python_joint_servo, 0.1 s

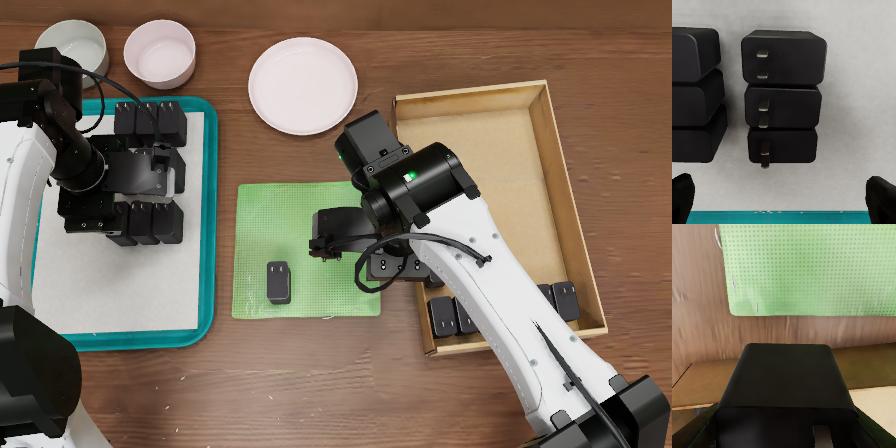R joints 31 110 100 -80 0 -60, 323 -70 171, 2 0 -100, 100 0 2, 56. L joints 8 119 107 -79 -1 96, 397 303 142, -1 1 -100, -100 -5 1, 82. Camera 149 2 877, 28 0 -96, 1 -100 1
right.servo_j([0.532, 1.919, 1.753, -1.395, 0.001, -1.050])
right.gripper.move(0.056)
left.servo_j([0.137, 2.080, 1.862, -1.374, -0.009, 1.670])
left.gripper.move(0.082)

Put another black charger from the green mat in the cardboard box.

right.servo_j([0.334, 1.808, 1.634, -1.368, -0.001, -1.361])
right.gripper.move(0.041)
left.gripper.move(0.083)
